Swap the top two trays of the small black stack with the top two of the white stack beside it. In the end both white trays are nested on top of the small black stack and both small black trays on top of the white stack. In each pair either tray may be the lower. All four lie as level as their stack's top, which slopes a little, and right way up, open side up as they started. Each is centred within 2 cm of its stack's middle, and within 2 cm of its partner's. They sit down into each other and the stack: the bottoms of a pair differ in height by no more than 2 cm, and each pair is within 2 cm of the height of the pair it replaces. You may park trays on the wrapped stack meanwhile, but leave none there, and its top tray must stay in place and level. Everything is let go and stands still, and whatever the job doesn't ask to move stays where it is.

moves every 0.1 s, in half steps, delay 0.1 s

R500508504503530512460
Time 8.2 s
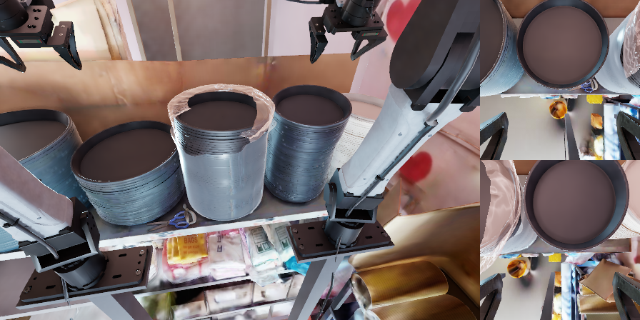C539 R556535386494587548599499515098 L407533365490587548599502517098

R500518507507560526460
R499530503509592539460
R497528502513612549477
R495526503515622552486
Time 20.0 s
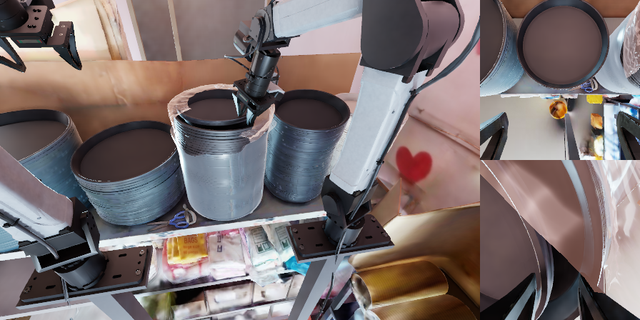C539 R506575390478594526561534428038 L407533365490587548599502517098

R637430506507530503500
R656466513504538502500
R658490516501542502500
R655506514498546501500
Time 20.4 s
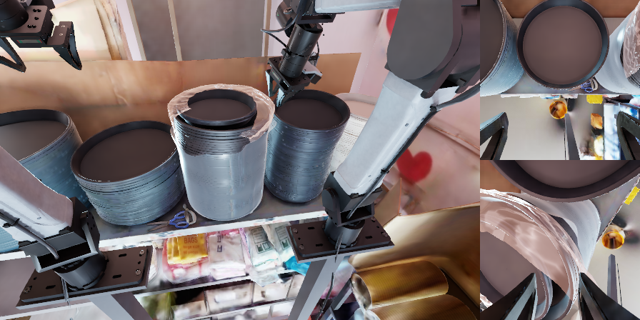C539 R528563394483592536543540419038 L407533365490587548599502517098

R655508514498548501500
R654506517501552502500
R655504519501552502500
R656508523501552502500
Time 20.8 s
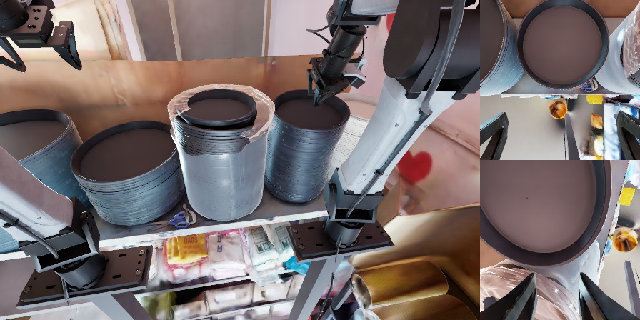C539 R555565396494592539516539409038 L407533365490587548599502517098

R656510530501552502500
R657502536506548501500
R659494540507548500500
R660492537507542500500
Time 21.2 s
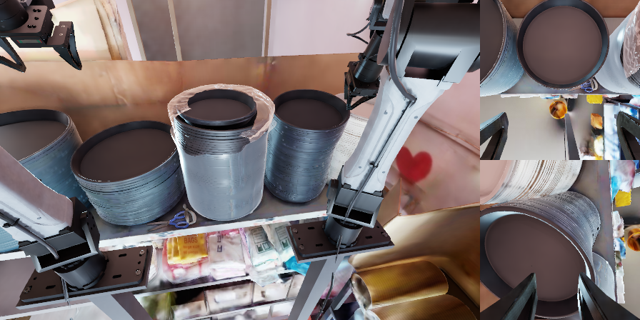C539 R581568398504593536488537408038 L407533365490587548599502517098

R657496536506538501500
R632498531506530501500
R606498527504522500500
R558494520504512500500
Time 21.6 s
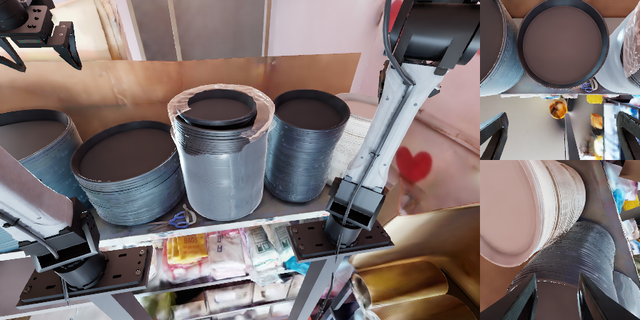C539 R606569403512593536469538413038 L407533365490587548599502517098

R528492513504506500500
R510494508
R507494507
R507494507
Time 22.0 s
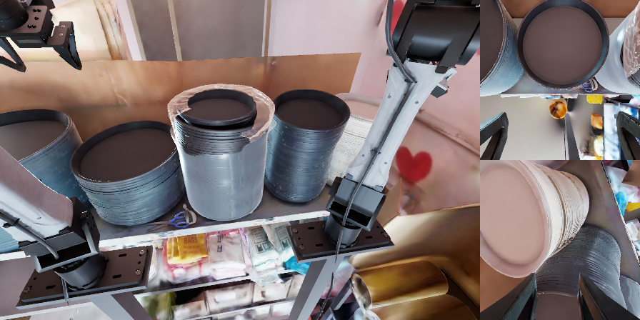C539 R610569404513592536466538414038 L407533365490587548599502517098

R507494507
R507494507
R508496505
R505500504
R503504501
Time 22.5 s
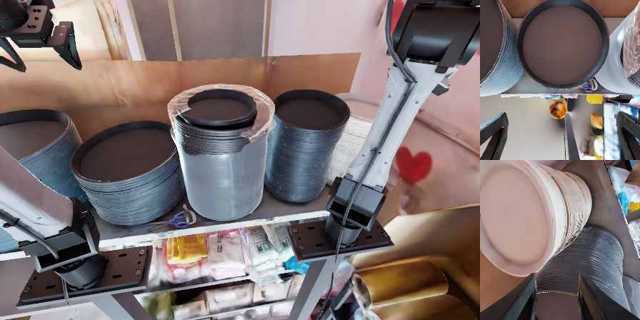C539 R611567405514592537466540415038 L407533365490587548599502517098

hold
hold
hold
R509518518503500498500
R518534536507500496500
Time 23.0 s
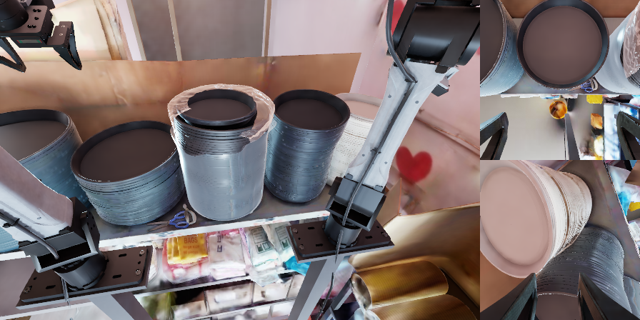C539 R611568405514592537466540415038 L407533365490587548599502517098

R523566550505498497500
R521592555
R515608552
R510608548498498501500
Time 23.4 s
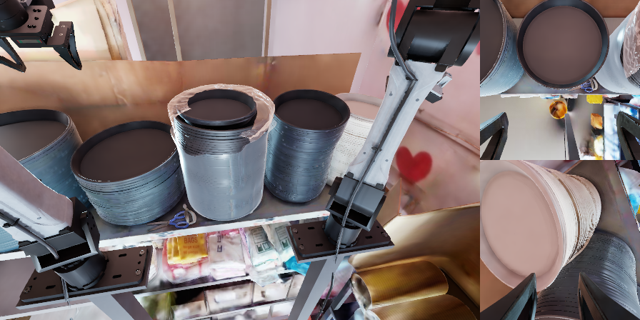C539 R616577411515591539466542416038 L407533365490587548599502517098

R502588539
R498570530498498501500
R494550516
R491540508497498502500
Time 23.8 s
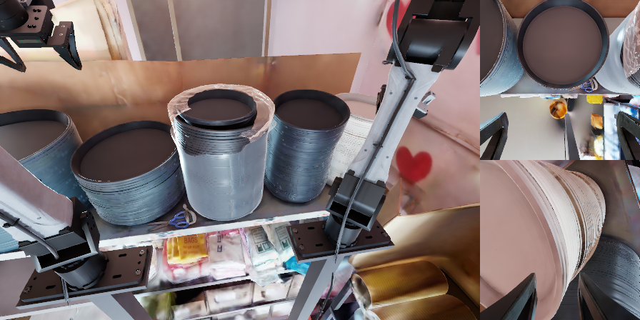C539 R617590417513591538465540415038 L407533365490587548599502517098

R488528503
R486524500
R486520497
R485518495
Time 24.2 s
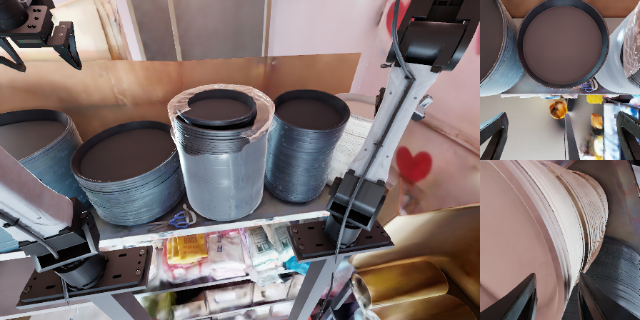C539 R618593418514591539465541416038 L407533365490587548599502517098

R485518495
R487518494494498502500
R487516494
R492512495
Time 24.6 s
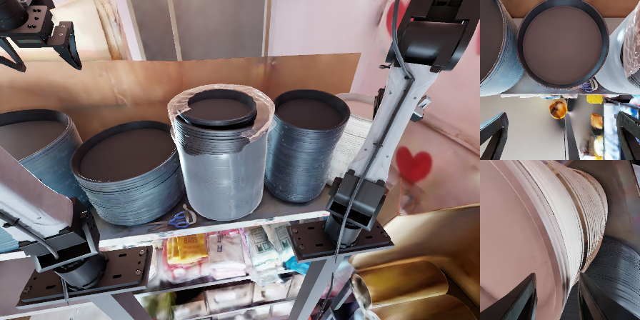C539 R617594418513592538466540415038 L407533365490587548599502517098

R497508495
hold
hold
hold
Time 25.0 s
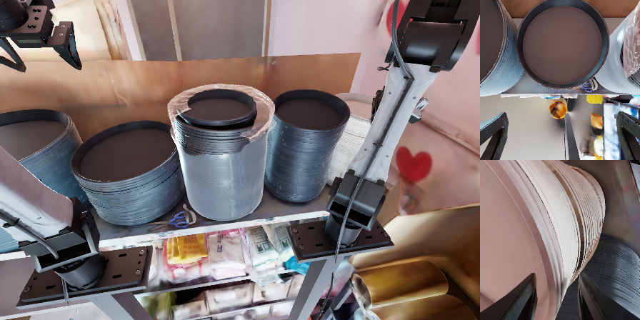C539 R616595418512592537466539414038 L407533365490587548599502517098

R502500499500500500462
R502500499500500500462
R502500499500500500483
R503498501500500500488
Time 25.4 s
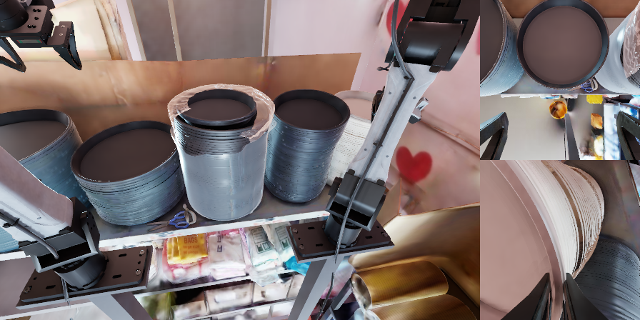C539 R616595418512592537466539414013 L407533365490587548599502517098

R501490502500500500488
R501482502500500500488
R504464502
R504450502
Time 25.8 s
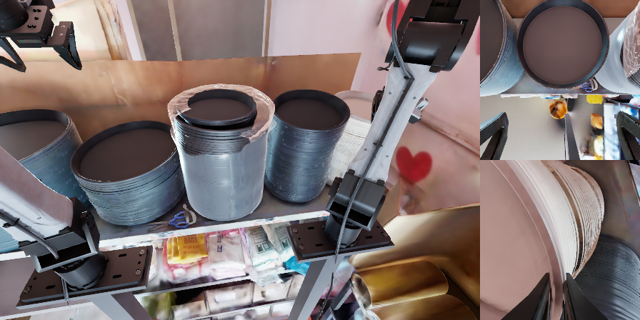C539 R615595418512592537466538414013 L407533365490587548599502517098

R504454502
R502464503
R504472502
R502474503
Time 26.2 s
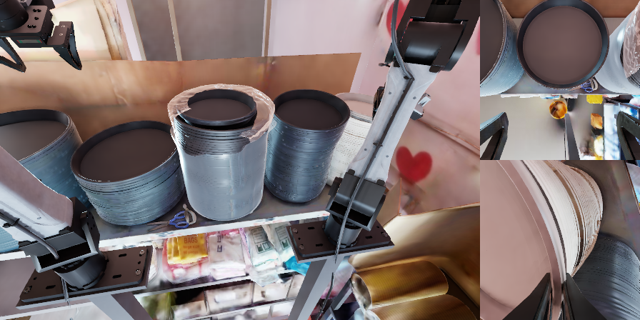C539 R615592417511593536466537414012 L407533365490587548599502517098

R502474503
R502474503
R503476505
R503480505
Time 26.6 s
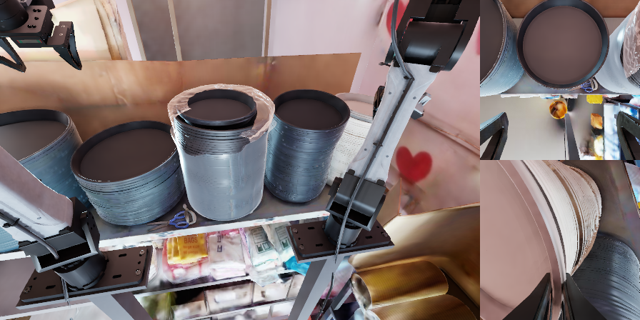C539 R615591417510593535465536413012 L407533365490587548599502517098

R504482507505500497490
R504484507505500497490
R504484507505500497490
R504486507505500497490
R503486505505500497490
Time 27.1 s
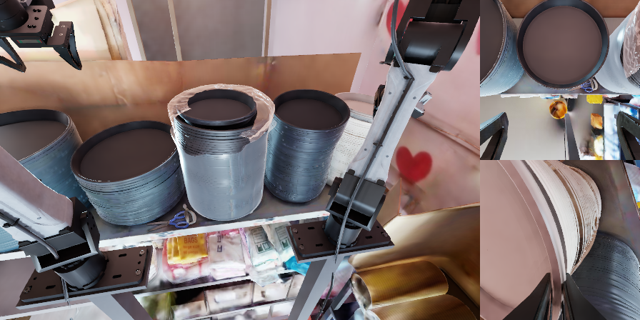C539 R615590417510593535465536413012 L407533365490587548599502517098

R503488505
R503488505
R503490505
R502494503
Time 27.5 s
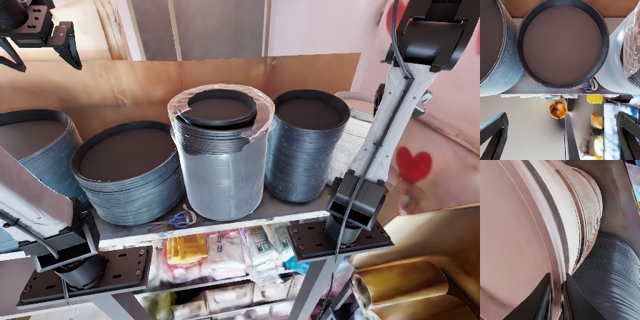C539 R615589417511593536466537414012 L407533365490587548599502517098

hold
hold
hold
R499504498
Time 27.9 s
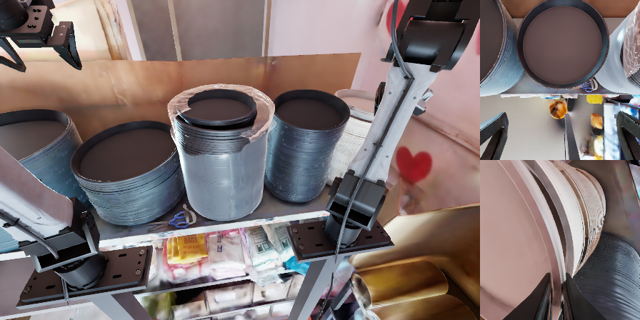C539 R616588418512592537466539414012 L407533365490587548599502517098

R499504498
R499504498
R499504498
R497504499
R490484488493500504490
R483462478488500508490
R487416480492500505490
R493376485498498501490
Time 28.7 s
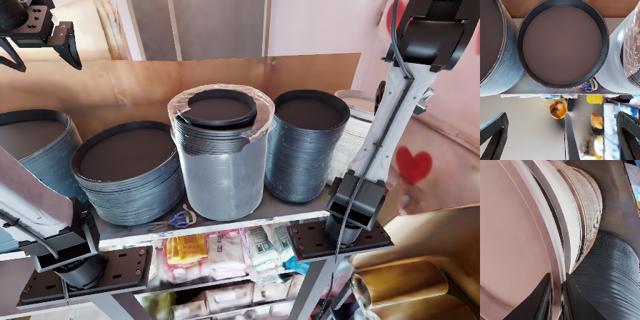C539 R615586417511593535465537414012 L407533365490587548599502517098

R483372489507498496490
R469384485510500493490
R426428467508500495490
R394458462508500495490
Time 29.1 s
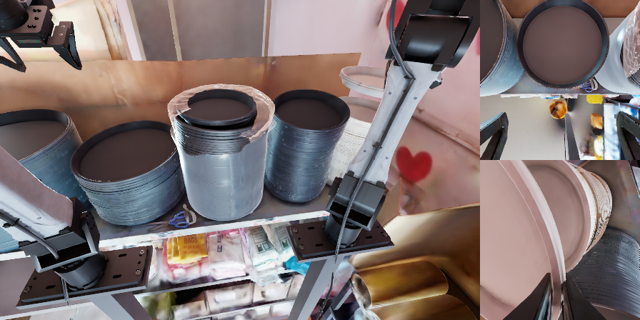C539 R614565417516589542468545417012 L407533365490587548599502517098

R364496448506498494490
R358510447507500493490
R365516447509504492490
R374516448511506491490
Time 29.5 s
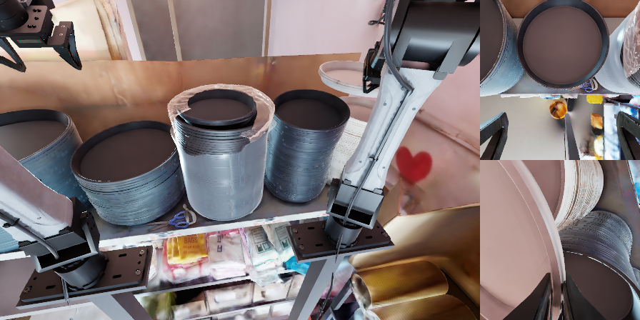C539 R590562407515588545473548416012 L407533365490587548599502517098

R377516454512508490490
R378516455513508491490
R391528468512506492490
R408540479513506494490
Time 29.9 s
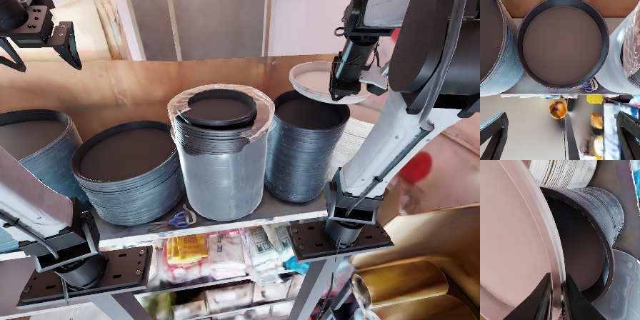C539 R564564397515584552479554418012 L407533365490587548599502517098

R448564493508506495490
R477580501506506494490
R502574506501508494490
R510560508501508494490
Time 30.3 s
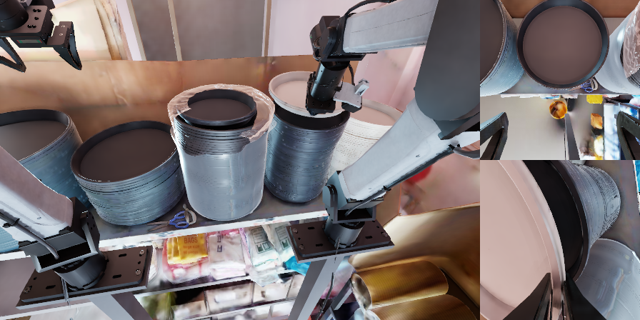C539 R552574393514583554482555419012 L407533365490587548599502517098

R511542510501506494490
R510540505498504494490
R509532503497504495490
R509526503496504493490
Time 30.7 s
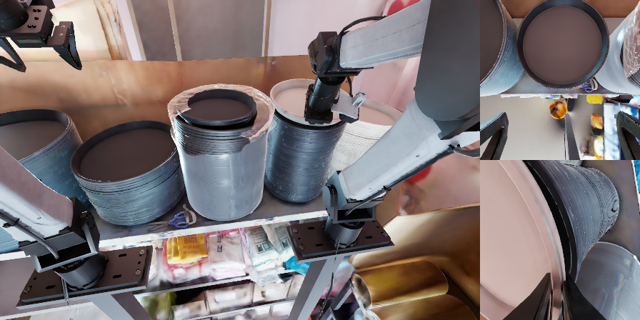C539 R553580393514583554481556420012 L407533365490587548599502517098

R509520503496504493490
R511520502496504493490
R510520501494504494490
R510522501494504494490
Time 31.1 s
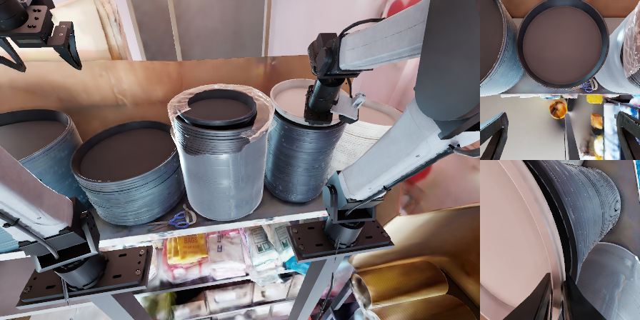C539 R553580393515582555481557420012 L407533365490587548599502517098

R509518499494504494490
R506512498
R503502501
hold
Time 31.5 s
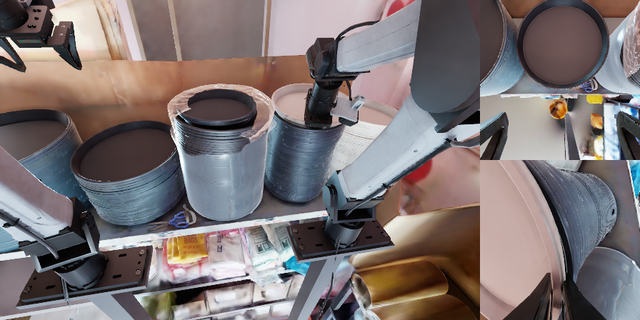C539 R554582393518583553481555419012 L407533365490587548599502517098

hold
hold
R499500498500498500525
R499500498500498500525
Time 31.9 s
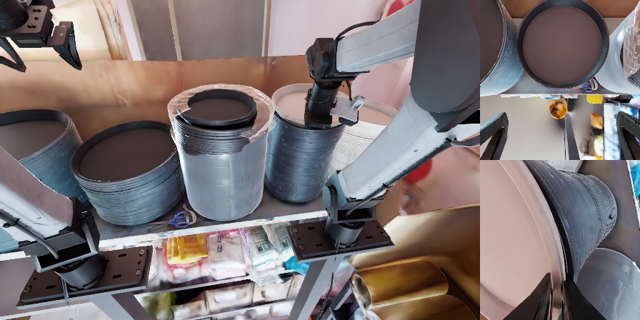C539 R554583394518583553481555419013 L407533365490587548599502517098

R499500498498498501520
R500504493
R499504491
R499504491
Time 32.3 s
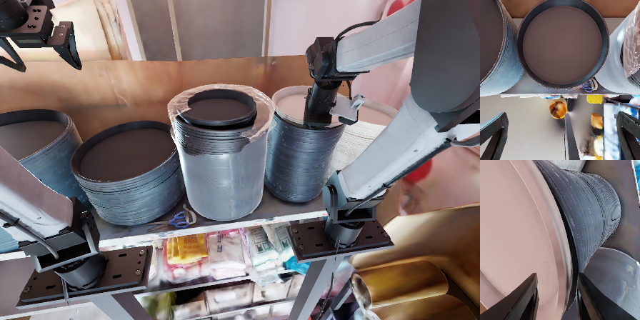C539 R554582394518582554480557420035 L407533365490587548599502517098

R497494466488498500500
R495484441483498499500
R486448423481490500500
R477416417482484502500
R448400427483474504500
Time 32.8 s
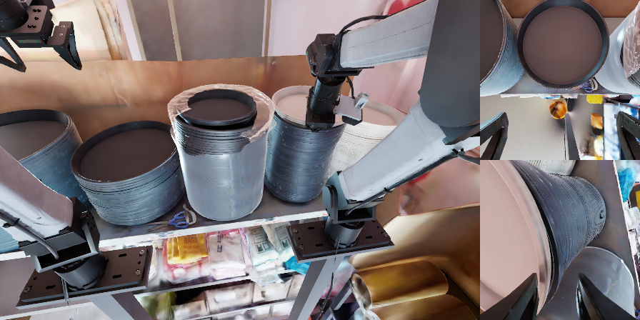C539 R553578387517585549483552416035 L407533365490587548599502517098

R421408434482466505500
R386432445476454504500
R369448456474452505500
R358464468472450504500
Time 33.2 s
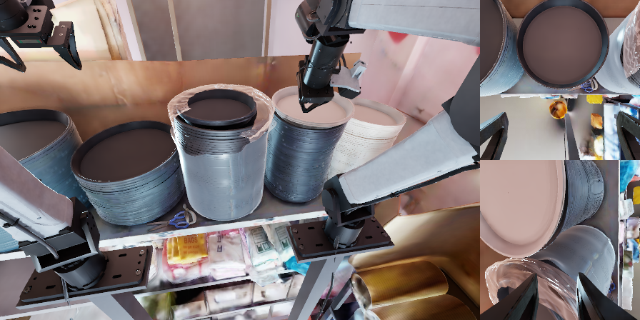C539 R539561381505586550501550413035 L407533365490587548599502517098

R355470475472452504500
R358470480476458504500
R359470482478462502500
R383474485485474503500
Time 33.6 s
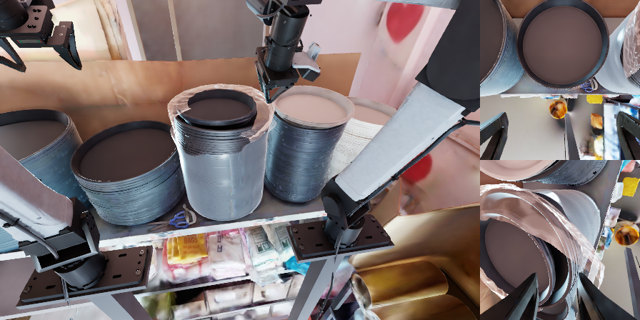C539 R514554379491591540526541413035 L407533365490587548599502517098

R406478492489482502500
R453490490491494501500
R482496490493500500500
R499502491493502500500
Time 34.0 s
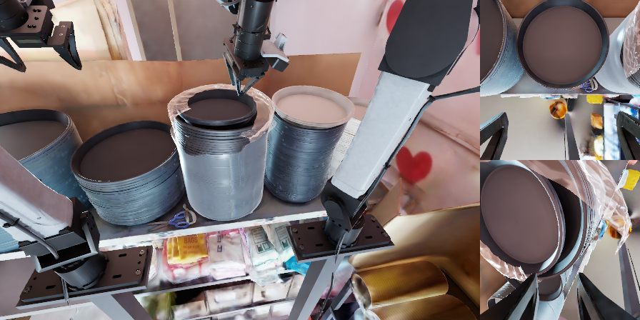C539 R499550379485592536536539415035 L407533365490587548599502517098

R502502492496502500500
R498500494
R498500494
R498500494
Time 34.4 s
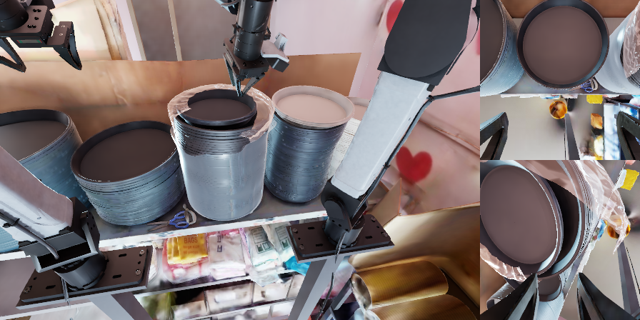C539 R499551379486592535536538415035 L407533365490587548599502517098

R500500496
hold
hold
hold
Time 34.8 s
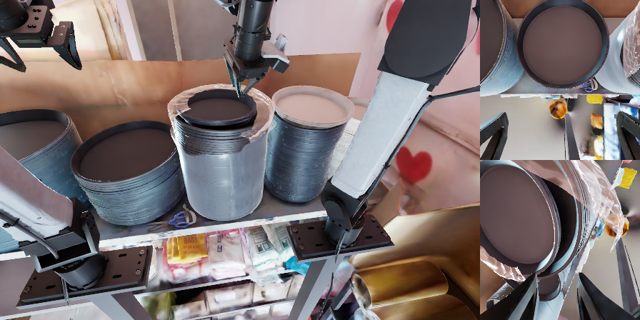C539 R499551378486593534535537414035 L407533365490587548599502517098

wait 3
R483524521503498505500
R467548541507498507500
R461590554504498507500
R463622560
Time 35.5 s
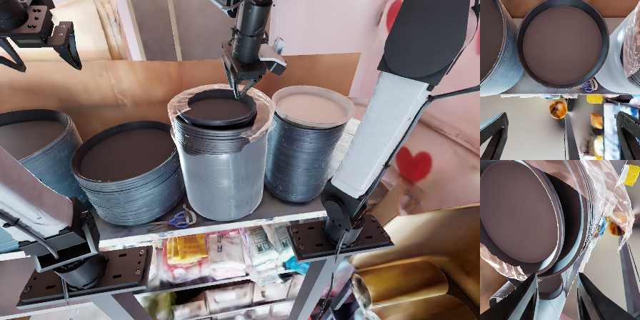C539 R497554380484592535535539414035 L407533365490587548599502517098

R470624553500498500500
R478608547501500502500
R487576535503498501500
R497556521502498499500
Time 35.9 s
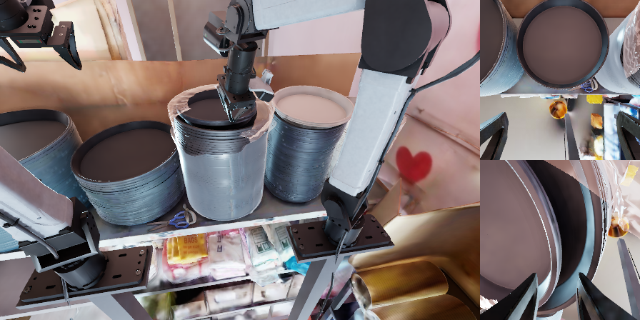C539 R493573385486594531535534413035 L407533365490587548599502517098

R503534515
R504524509
R505518508
R506520506
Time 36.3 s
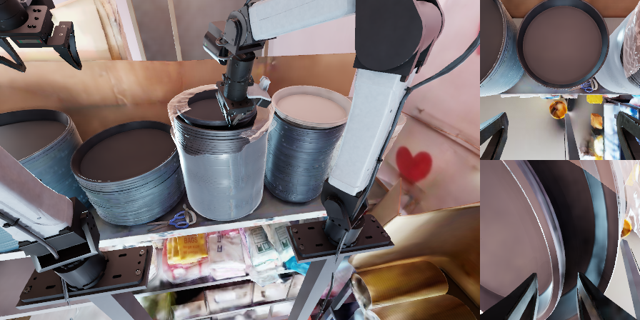C539 R492576387485593532535536413035 L407533365490587548599502517098

R508520505
R509520503
R508518502
R504510502
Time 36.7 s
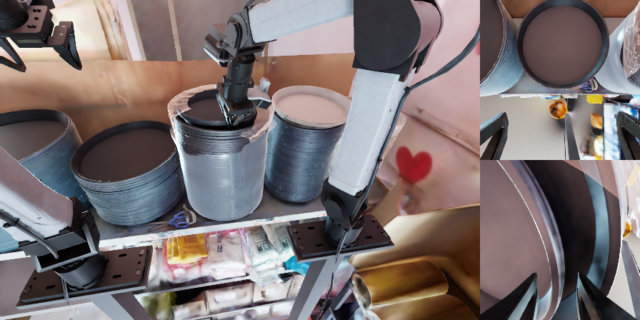C539 R493578387486594532536535413035 L407533365490587548599502517098

hold
hold
hold
hold
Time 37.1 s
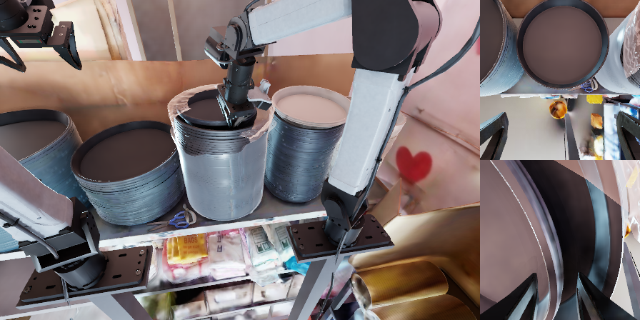C539 R493578388486594532536535414035 L407533365490587548599502517098

hold
R503500501500502500465
R501498502500502500465
R501498502500502500485
R502500499497500499488
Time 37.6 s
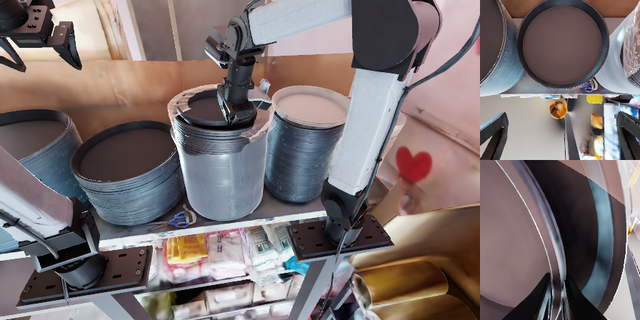C539 R493578388486593533536536414012 L407533365490587548599502517098

R503490498497500499488
R503482498497500499488
R503466498
R500450500
R498454504
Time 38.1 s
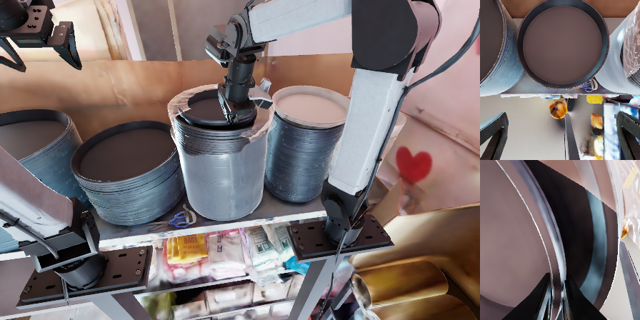C539 R494577387487594531536533413012 L407533365490587548599502517098

R494464506
R494476506505500504490
R493480507505500504490
R489478509506500506490
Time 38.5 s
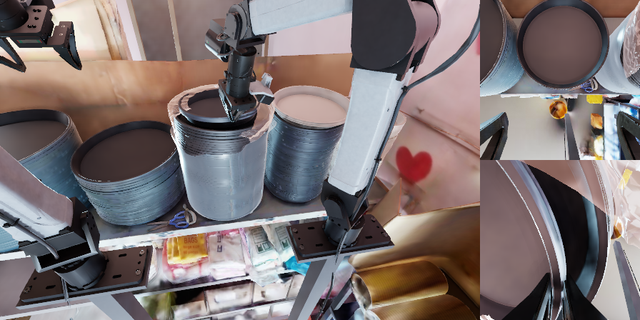C539 R495575386489595529537531412012 L407533365490587548599502517098

R489478512507500507490
R489478512507500507490
R489482509506500506490
R493486507505500504490
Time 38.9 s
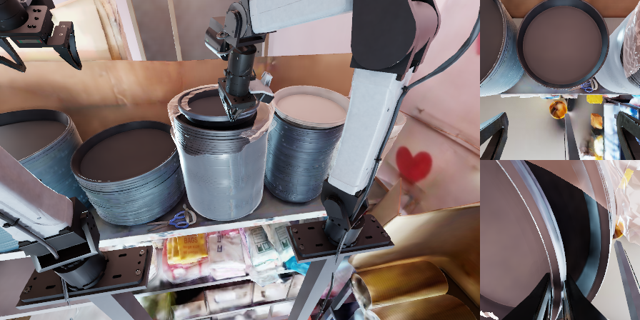C539 R494574387488595530536532413012 L407533365490587548599502517098

R494490506
R495494503
R497494502
R497494502
R498496501
hold
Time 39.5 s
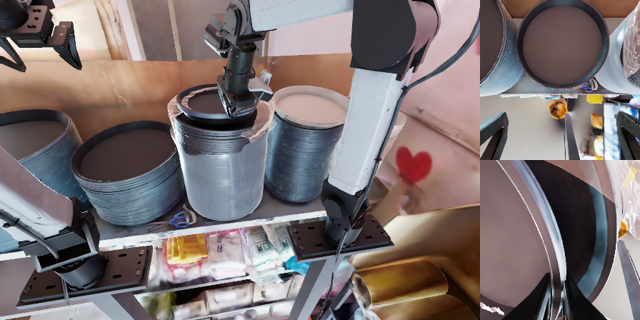C539 R494573388487594531536534413012 L407533365490587548599502517098

hold
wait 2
R509476492498500497490
R517452482493498493490
R534426490494498494490
